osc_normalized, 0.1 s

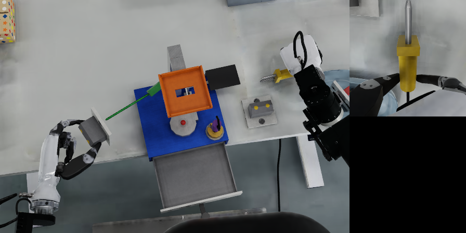R 539 -280 32, 3 -11 -99, 98 22 0, 21, tips -15 123 191, -16 172 200, -26 128 150, -48 134 144, -69 139 137. L 372 200 153, 54 -84 9, 84 54 0, 51, tips 57 120 194, 59 193 202, 60 136 146, 80 139 136, 101 145 128. Camera 95 35 1181, 29 -1 -96, -5 -100 0

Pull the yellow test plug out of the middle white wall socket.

[-0.003, 0.003, -0.037, 0.000, 0.000, 0.000, 0.96, 0.000, 0.000, 0.000, 0.000, 0.000, 0.000, 0.000, 0.000, 0.000, 0.000, 0.000, 0.000, 0.000, 0.000, 0.000, 0.015, -0.032, -0.005, 0.000, 0.000, 0.000, 0.30, 0.000, 0.000, 0.000, 0.000, 0.000, 0.000, 0.000, 0.000, 0.000, 0.000, 0.000, 0.000, 0.000, 0.000, 0.000]
